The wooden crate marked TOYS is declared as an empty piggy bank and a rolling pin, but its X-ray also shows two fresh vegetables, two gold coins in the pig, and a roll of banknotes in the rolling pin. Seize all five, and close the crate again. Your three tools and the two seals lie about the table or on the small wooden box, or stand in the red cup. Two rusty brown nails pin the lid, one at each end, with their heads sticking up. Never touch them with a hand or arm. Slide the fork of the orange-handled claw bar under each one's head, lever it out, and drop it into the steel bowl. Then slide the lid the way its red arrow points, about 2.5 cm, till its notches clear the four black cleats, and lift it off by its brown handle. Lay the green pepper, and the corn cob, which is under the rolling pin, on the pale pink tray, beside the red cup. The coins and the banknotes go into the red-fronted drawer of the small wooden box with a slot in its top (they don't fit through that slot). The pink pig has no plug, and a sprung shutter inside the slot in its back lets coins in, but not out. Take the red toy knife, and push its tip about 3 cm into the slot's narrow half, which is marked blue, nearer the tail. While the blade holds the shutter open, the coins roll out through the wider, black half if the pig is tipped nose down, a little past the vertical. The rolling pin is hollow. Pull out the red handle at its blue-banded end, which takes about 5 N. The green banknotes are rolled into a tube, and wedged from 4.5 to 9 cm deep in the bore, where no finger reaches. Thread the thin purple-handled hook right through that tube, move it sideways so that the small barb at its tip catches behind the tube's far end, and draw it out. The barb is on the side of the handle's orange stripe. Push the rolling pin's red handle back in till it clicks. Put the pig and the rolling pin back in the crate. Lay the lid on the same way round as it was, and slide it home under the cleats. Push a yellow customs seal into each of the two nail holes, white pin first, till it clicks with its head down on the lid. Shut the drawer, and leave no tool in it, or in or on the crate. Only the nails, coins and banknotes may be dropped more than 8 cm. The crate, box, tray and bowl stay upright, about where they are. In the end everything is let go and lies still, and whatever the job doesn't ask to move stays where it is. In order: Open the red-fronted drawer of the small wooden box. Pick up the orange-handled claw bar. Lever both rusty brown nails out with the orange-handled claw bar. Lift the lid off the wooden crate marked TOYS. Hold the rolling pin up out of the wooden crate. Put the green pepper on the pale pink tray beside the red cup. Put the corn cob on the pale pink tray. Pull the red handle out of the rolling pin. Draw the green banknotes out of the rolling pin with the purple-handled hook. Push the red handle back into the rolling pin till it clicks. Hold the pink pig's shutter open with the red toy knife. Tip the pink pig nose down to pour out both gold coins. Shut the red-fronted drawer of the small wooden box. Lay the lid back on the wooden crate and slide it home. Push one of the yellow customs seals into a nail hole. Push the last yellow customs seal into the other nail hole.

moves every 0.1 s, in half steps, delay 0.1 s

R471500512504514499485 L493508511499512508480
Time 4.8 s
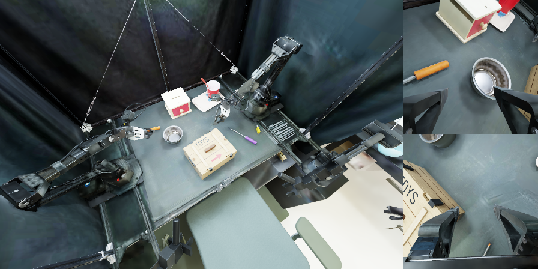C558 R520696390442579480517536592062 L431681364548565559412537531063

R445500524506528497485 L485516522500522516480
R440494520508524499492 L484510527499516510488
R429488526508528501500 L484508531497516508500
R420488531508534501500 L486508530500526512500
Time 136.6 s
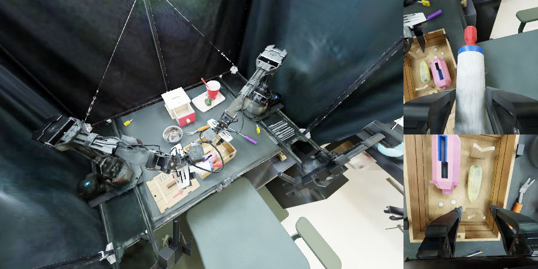C558 R516693352467594487435488575046 L499650298556582514475500597039

R499506496490506514500
R500504498492504513500
R500508500491504511500
R500510498491506511500
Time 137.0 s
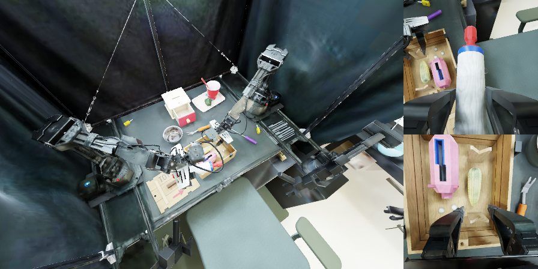C558 R516696351459590483441488579042 L499650298556582514475500597039

R500510498491506511500
R502508498493504511500
R498508498497500508500
R496510499
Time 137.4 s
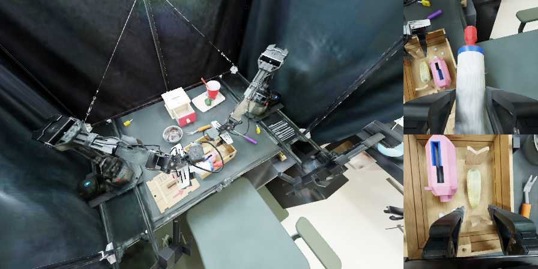C558 R516698351453586481445489583042 L499650298556582514475500597039

R494514501
R494518501500500500500
R494518501
R492518501
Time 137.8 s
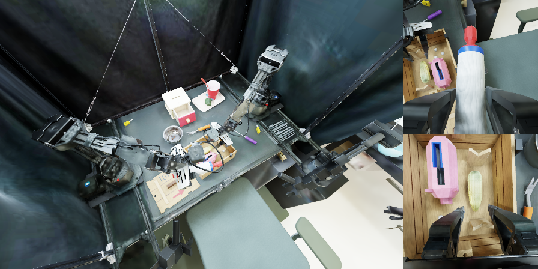C558 R515699350452585480444488582042 L499650298556582514475500597039

R495516505
R491514505
R488514504
R484516504
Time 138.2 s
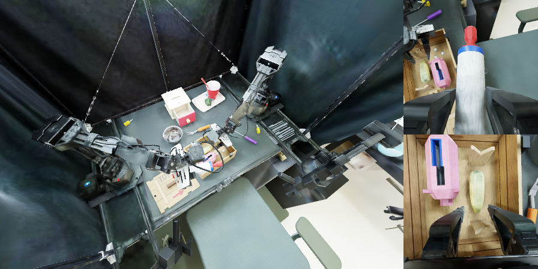C558 R514702349452586480444488582042 L499650298556582514475500597039

R482514503
R482510499
R482506499
R481504497
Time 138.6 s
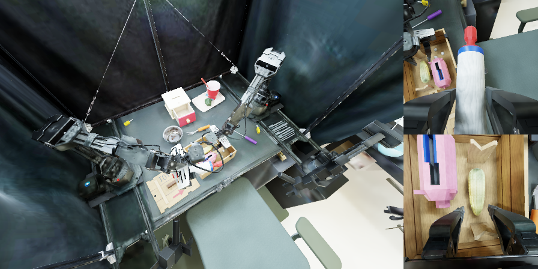C558 R514706350453586481444488582042 L499650298556582514475500597039

R481506497
R481506497
R481508497
R481508497
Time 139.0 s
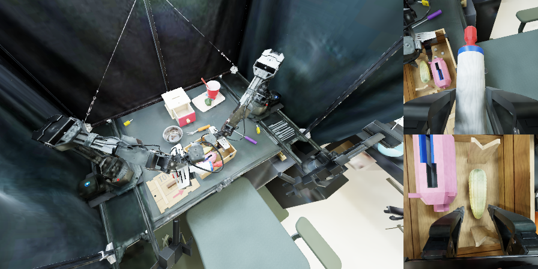C558 R512708349453586481444488582042 L499650298556582514475500597039

R480508499
R484504502
R486502504
R489500506
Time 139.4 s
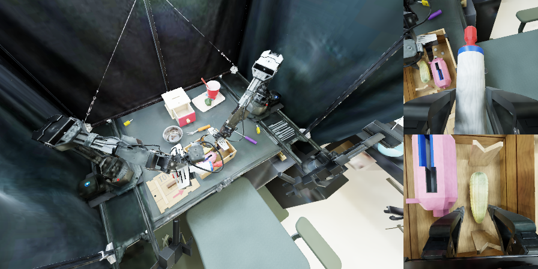C558 R511709348453586480443488582042 L499650298556582514475500597039

R491500505
R491500505
R491500505
R491500505
R491500505
R491500505
R491500505
R493500505
R494498503
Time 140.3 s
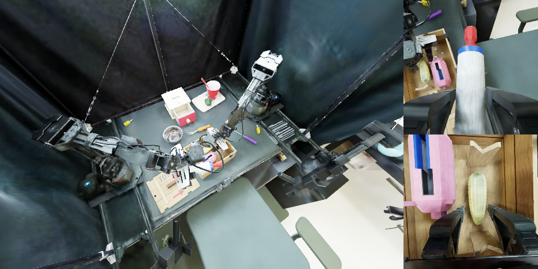C558 R510709348452586480444488582042 L499650298556582514475500597039

R496498503
R498498500
hold
R496498503
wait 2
R496496501
hold
R498498500
hold
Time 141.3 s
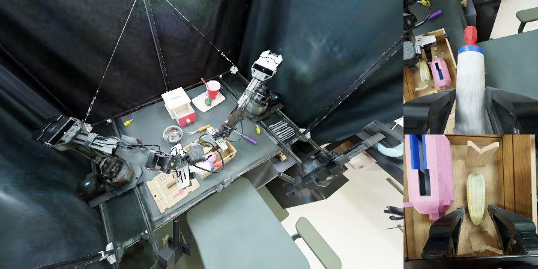C558 R510709349452586480445488582042 L499650298556582514475500597039

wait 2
R500496498
R498498500500502500460
R500498498500502500460
R500498498500500500472
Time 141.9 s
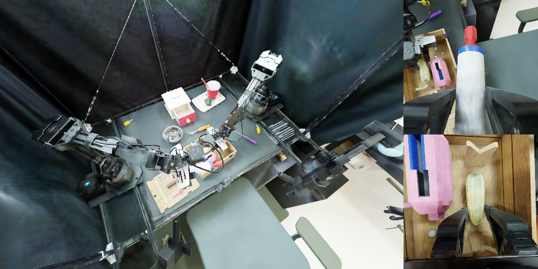C558 R510709349452586481445488583026 L499650298556582514475500597039

R499496496498500502477
R499496496498500502477
R502500498500498500477
R504500497
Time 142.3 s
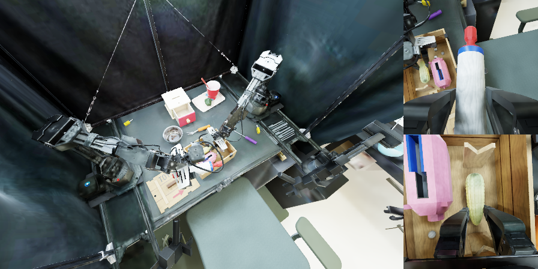C558 R510709349452586481446488584023 L499650298556582514475500597039

R502498498
hold
R499498496
hold
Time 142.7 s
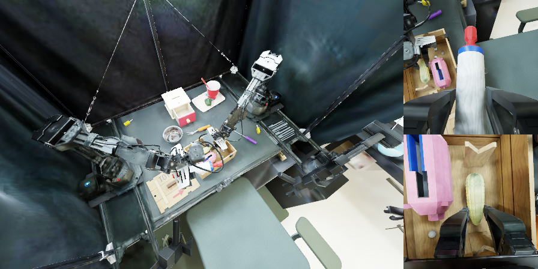C558 R510709349452586481446488583023 L499650298556582514475500597039

hold
hold
R499498496
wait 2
R504476497
R505452495498498502490
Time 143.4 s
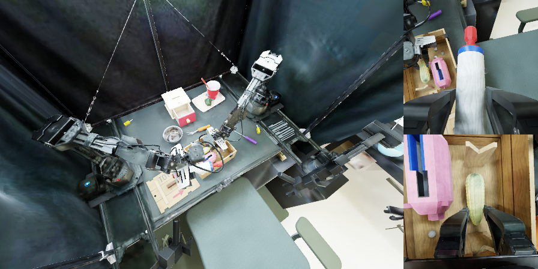C558 R510709349452586481445488583023 L499650298556582514475500597039

R505428495
R505414495
R507406495
R509398495
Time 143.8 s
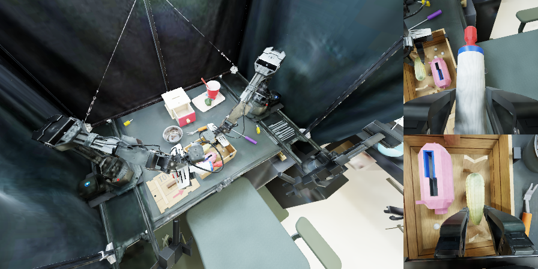C558 R510699350452586481445488583023 L499650298556582514475500597039

R504400512498506500490
R500406528498514500490
R495426551498524500490
R490444570498532500490
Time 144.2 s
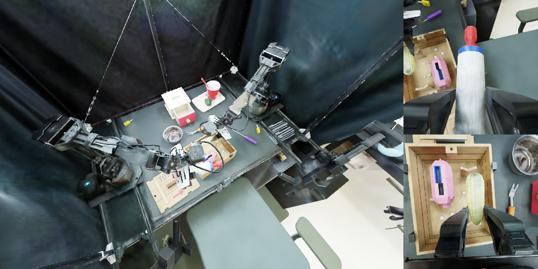C558 R511684352452586483449488585023 L499650298556582514475500597039

R487460568498532500490
R488466572500532500490
R490470576502534500490
R492476572502532500490
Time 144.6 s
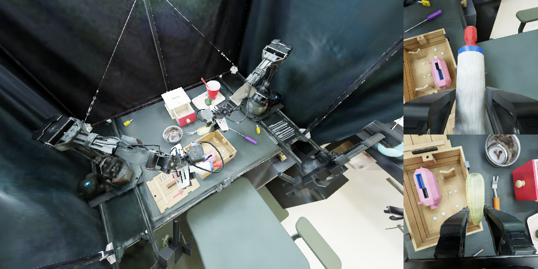C558 R509676364449586491465489593022 L499650298556582514475500597039

R490484576502534500490
R489486582502536500490
R494490572502530500490
R492498576502532500490
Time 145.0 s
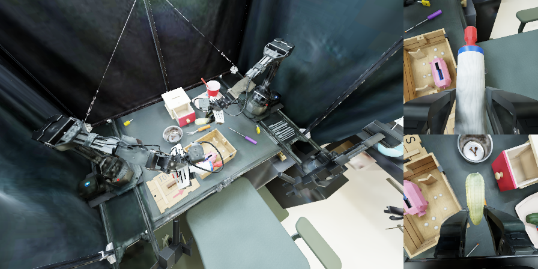C558 R506672376449586502485489598022 L499650298556582514475500597039

R493500582502536500490
R494502572502530500490
R492502574502532500490
R493506582504536499490
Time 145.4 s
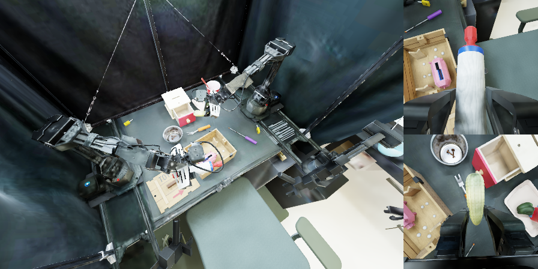C558 R504672387450586511503489599022 L499650298556582514475500597039

R494506574504530499490
R494504574502530500490
R493504582502536498490
R496504571502532498490
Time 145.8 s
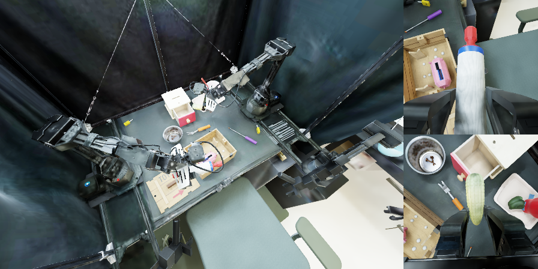C558 R502672399453586520522489597022 L499650298556582514475500597039

R492508572502532500490
R488510576502534500490
R491512568504530499490
R493524566504530497490
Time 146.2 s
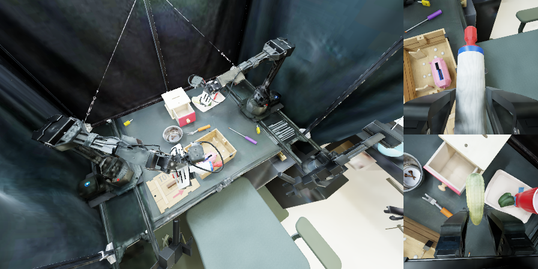C558 R501673412458586529541489591022 L499650298556582514475500597039

R493536566502530498490
R495542567502530498490
R495552567504528497490
R499564565504528497490
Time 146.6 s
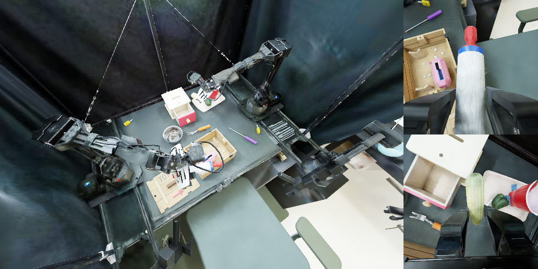C558 R499678422464586536556489582022 L499650298556582514475500597039

R499570565504528497490
R502550546502518498490
R502550546503518495490
R503560550501522496490
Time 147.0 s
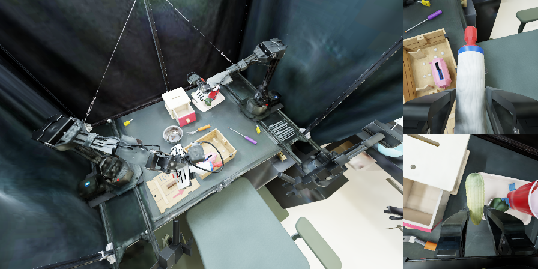C558 R497687431469586541567489573022 L499650298556582514475500597039

R502566560502526498490
R506548544504518497490
R508548531503512495490
R507550521501508496490
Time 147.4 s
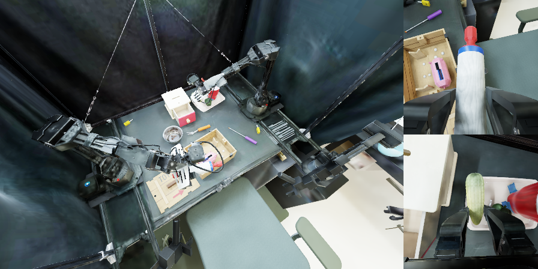C558 R496695438474586544576489565022 L499650298556582514475500597039

R509542519502506498490
R510538515
R512538510
R511538507
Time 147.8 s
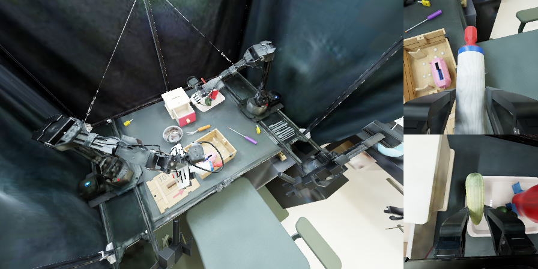C558 R495701440475586545577490563022 L499650298556582514475500597039

R511526509
R513522508
R513524508
R513524508
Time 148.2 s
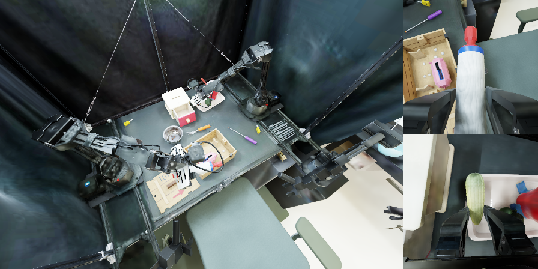C558 R495705440475586545577490563022 L499650298556582514475500597039

R513524508
R513524508
R513522508
R511516507
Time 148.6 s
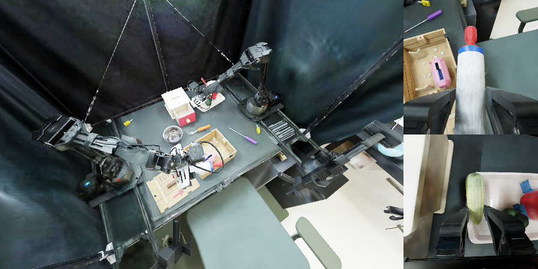C558 R495708440475586545577490563022 L499650298556582514475500597039

R513510508
R513506508
R513506508
R513506506
R513506508
R513506506
R513506508
R513506508
R513506508
R513506508
R513506506
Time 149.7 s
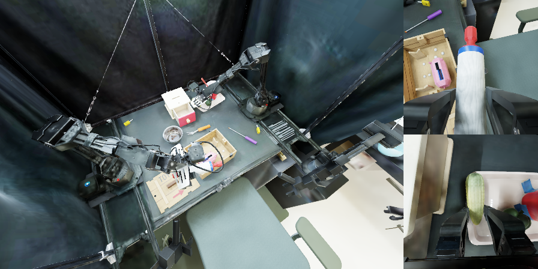C558 R495709440475586545577489563022 L499650298556582514475500597039

R511506507
R509504505
R508504503
R508504503
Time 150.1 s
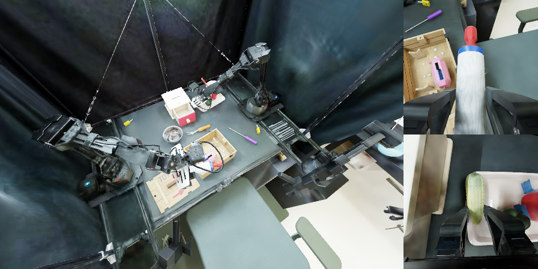C558 R495709440475585546577489563022 L499650298556582514475500597039

R508506503
R508506503
R506504503
R506504503
R506504501
R506504501
R506504503
R506504501
R506504501
R506504503500500498518
R506502503500502498518
R502502502500500498514
hold
R495500497
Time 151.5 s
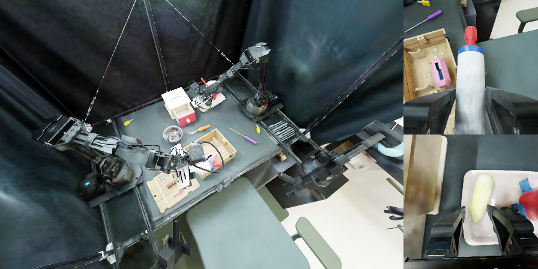C558 R497710441477586546578488562038 L499650298556582514475500597039

R495500497
R493468495500498502500
R489436493499498504500
R488416490499498506500
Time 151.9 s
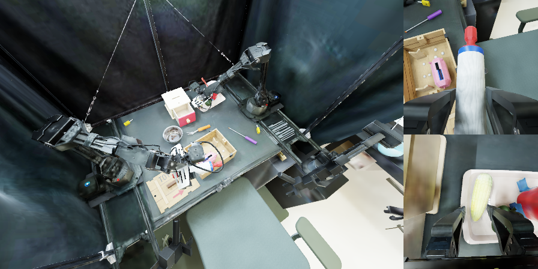C558 R498708441478586546578487561038 L499650298556582514475500597039

R486408486499496508500
R495420462499490508500
R502434439499484510500
R501450433499482510500
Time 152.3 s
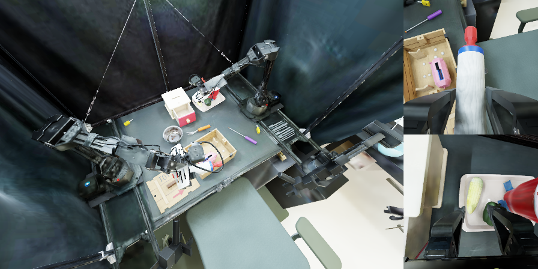C558 R499696439477586545577488562038 L499650298556582514475500597039

R504462431501480510500
R508464426501478510500
R510462416501476510500
R506470439501482508500
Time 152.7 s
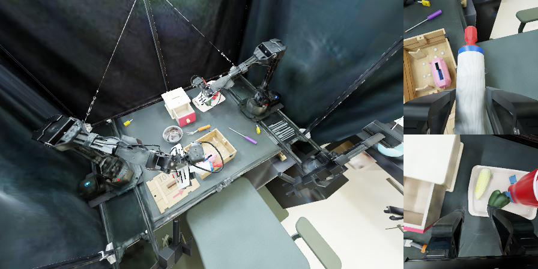C558 R502690427468585543571491570038 L499650298556582514475500597039

R506472441501484508500
R507468432499482510500
R511464418500478512500
R505472437499482508500
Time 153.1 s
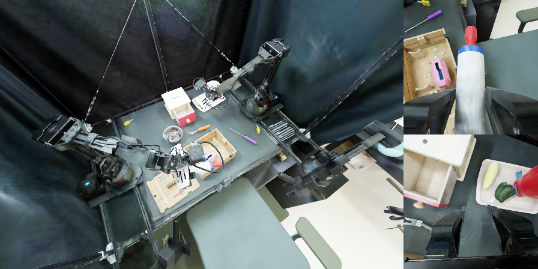C558 R504686417461583539565494576038 L499650298556582514475500597039

R506470439501482508500
R505466433501482510500
R506458414500478512500
R500464427498480512500
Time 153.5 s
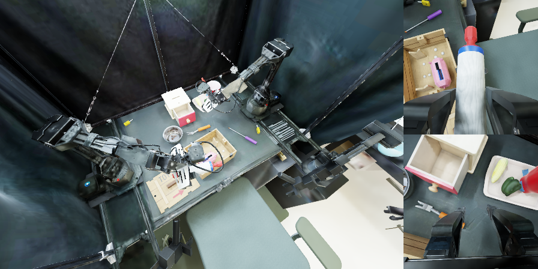C558 R507683407456582536557495582038 L499650298556582514475500597039

R500460427498482512500
R501456423498480512500
R505452408498476512500
R502462429497482510500
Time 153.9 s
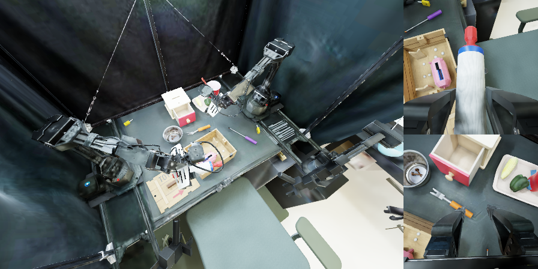C558 R509679396449580532549497587038 L499650298556582514475500597039

R502464431497484510500
R504460425498482512500
R509456406498476514500
R504466427497482510500
